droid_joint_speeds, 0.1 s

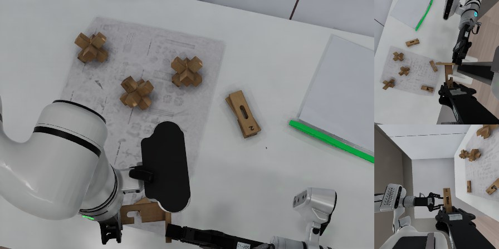R joints 13 107 -116 -57 132 83 -33, 208 15 225, -4 100 2, 0 2 -100, 27. L joints -91 -66 -33 -115 -103 74 157, 209 105 240, -3 1 -100, -94 -35 3, 27. Camera 157 -17 949, 28 7 -96, 26 -97 0

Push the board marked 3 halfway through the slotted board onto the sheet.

[0.00, 0.00, 0.00, 0.00, 0.01, 0.00, 0.00, 1.00, 0.02, 0.00, -0.03, 0.04, -0.01, 0.02, 0.10, 1.00]
